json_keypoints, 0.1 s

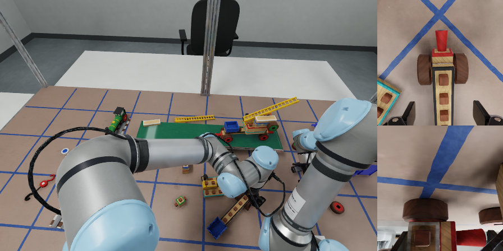R 259 -516 38, -83 -24 -51, 28 -96 1, 88. L 223 -158 94, -4 1 -100, -73 -68 2, 72. Camera -110 57 897, 67 3 -74, 6 -100 1
{"right": {"points": [358.6, -487.4, 99.0, 244.6, -464.6, 37.6, 274.3, -568.0, 38.2]}, "left": {"points": [227.7, -160.0, 213.6, 189.5, -189.6, 94.6, 256.7, -127.3, 92.8]}}

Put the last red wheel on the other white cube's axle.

{"right": {"points": [361.1, -485.9, 100.6, 246.9, -463.3, 39.3, 276.8, -566.7, 40.0]}, "left": {"points": [227.7, -159.9, 213.8, 189.6, -189.6, 94.8, 256.7, -127.4, 93.0]}}
